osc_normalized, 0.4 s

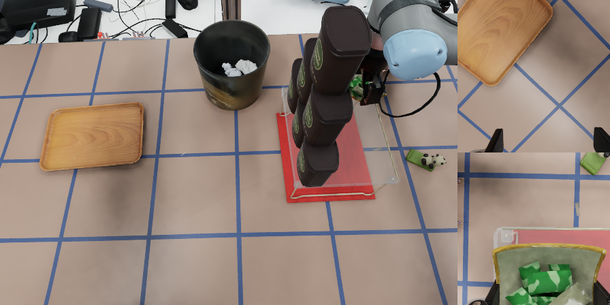R 635 -317 185, 1 -14 -99, -100 -3 -1, 83. L 424 472 336, 0 0 -100, -72 -69 1, 87. Camera 183 1 804, 42 3 -91, -1 -100 -4

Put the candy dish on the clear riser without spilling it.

[-0.005, -0.001, 0.003, 0.000, 0.000, 0.000, 0.04, 0.000, 0.000, 0.000, 0.000, 0.000, 0.000, -0.99]
